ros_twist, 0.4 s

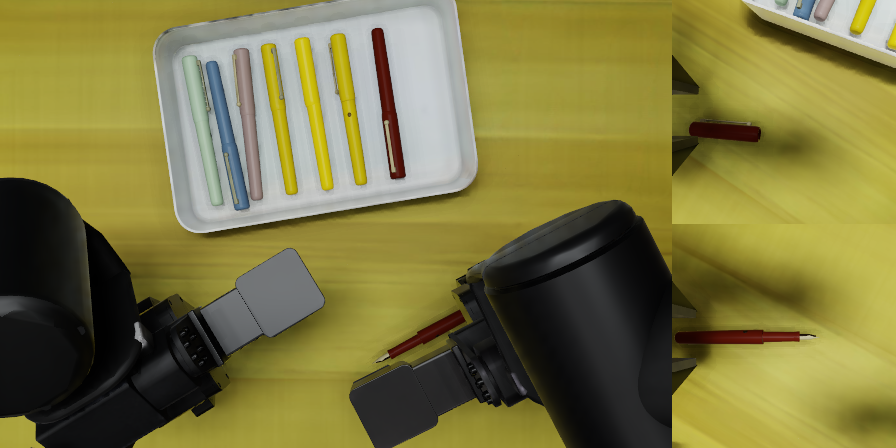R 237 -118 44, 0 0 -100, 88 47 0, 31. L 208 134 47, -1 0 -100, -85 -52 1, 32. Camera 300 2 698, 2 2 -100, 0 -100 -2

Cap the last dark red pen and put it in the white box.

right_twist: {linear: {x: 0.000, y: 0.000, z: 0.000}, angular: {x: 0.00, y: 0.00, z: 0.00}}
right_gripper: {position: 0.032}
left_twist: {linear: {x: -0.016, y: 0.019, z: -0.007}, angular: {x: -0.01, y: 0.00, z: -0.11}}
left_gripper: {position: 0.032}
